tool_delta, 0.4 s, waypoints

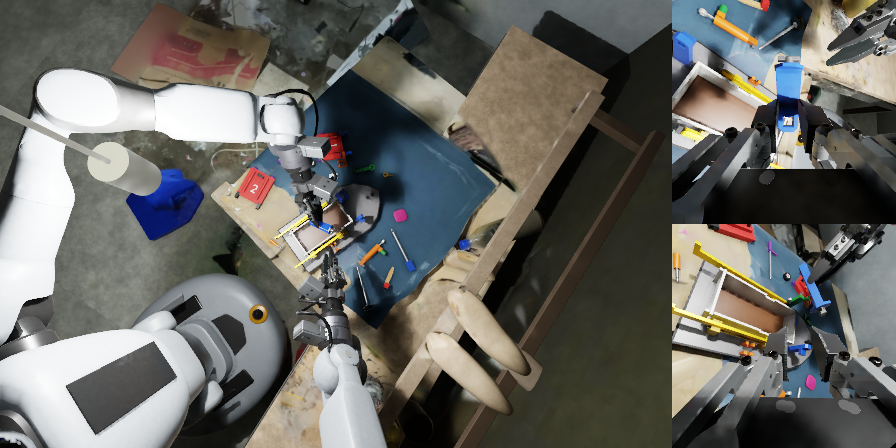R -16 903 39, -6 56 83, 54 -68 50, 24. L -43 910 126, 24 71 -67, -42 -55 -73, 20. Camera 1087, 0 99 13, 100 0 0

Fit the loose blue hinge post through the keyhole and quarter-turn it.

R508510510500501480499 L499498504500500500480
